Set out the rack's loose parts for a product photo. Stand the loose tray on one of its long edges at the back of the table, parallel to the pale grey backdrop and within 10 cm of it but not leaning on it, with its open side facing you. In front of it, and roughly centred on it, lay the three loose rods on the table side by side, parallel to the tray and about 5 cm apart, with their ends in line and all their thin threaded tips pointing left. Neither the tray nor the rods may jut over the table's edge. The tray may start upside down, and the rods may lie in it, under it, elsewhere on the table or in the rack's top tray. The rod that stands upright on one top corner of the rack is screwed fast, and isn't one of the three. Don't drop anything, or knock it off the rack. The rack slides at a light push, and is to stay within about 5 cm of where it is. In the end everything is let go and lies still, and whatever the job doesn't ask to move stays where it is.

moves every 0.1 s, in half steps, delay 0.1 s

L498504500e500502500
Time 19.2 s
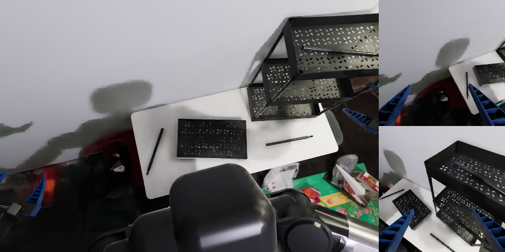C576 R616657312443558558571500570101e629640217 L393658258511556582599499487101e409658159

L490514501498496498500e500506502
L479528505497492494500e500512502
L471544508497490492500e501520504
L465560507495486491500e501528506
L461576510492484489500e499534510
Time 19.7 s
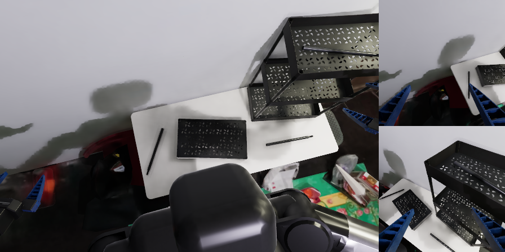C576 R616657312443558558571500570101e629640217 L388665259508558581600495493101e409661159

L461590512490484487500e500538512
L466606513488484486500e500542516
L472620516486484486500e503546518
L481634519486484486500e505550520
L493642521484486486500e505554523
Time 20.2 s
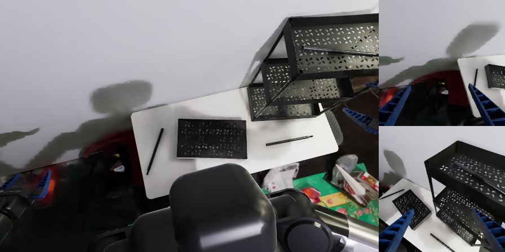C576 R616657312443558558571500570101e629640217 L379692262502566575598485510101e410671163

L509650523482490486500e506556529
L526654527480494489500e507556533
L543656530480498489500e509556537
L560650534481502493500e512556539
L576644535481506495500e514554542
